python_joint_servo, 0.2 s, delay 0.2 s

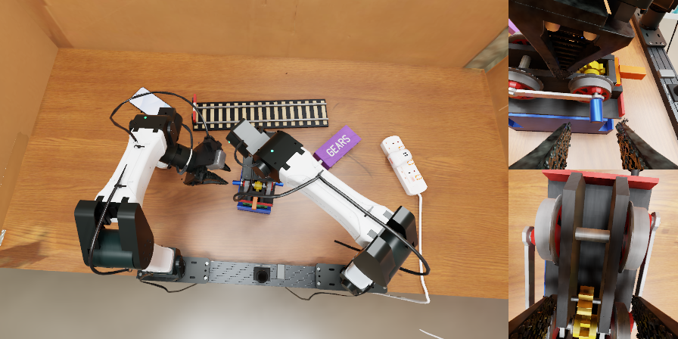R joints 50 102 92 -69 8 48, 264 15 173, 21 5 -98, 0 -100 -5, 55. L joints 0 94 69 -80 54 98, 242 115 185, -16 -81 -57, -99 9 15, 32. Camera 28 31 901, 31 1 -95, 5 -100 1
right.servo_j([0.866, 1.779, 1.610, -1.204, 0.133, 0.844])
right.gripper.move(0.055)
left.servo_j([0.000, 1.649, 1.206, -1.395, 0.943, 1.716])
left.gripper.move(0.032)

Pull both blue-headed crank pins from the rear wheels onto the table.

right.servo_j([0.769, 1.488, 1.332, -0.977, -0.013, 0.431])
right.gripper.move(0.056)
left.servo_j([-0.003, 1.669, 1.200, -1.401, 0.938, 1.723])
left.gripper.move(0.031)
